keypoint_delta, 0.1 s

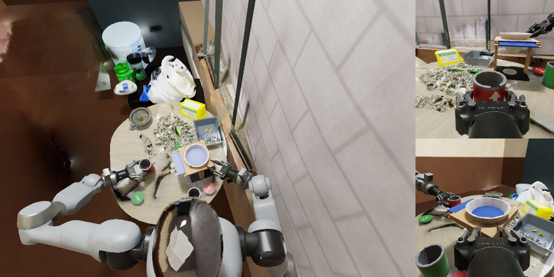R 17 1098 402, -77 39 51, 55 -1 83, 37. L -337 1196 426, 82 33 46, 49 -1 -87, 71. Camera 1281, 0 89 45, 100 -1 0

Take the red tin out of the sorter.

R500505499503503502498504494 L467500504475502549510501475
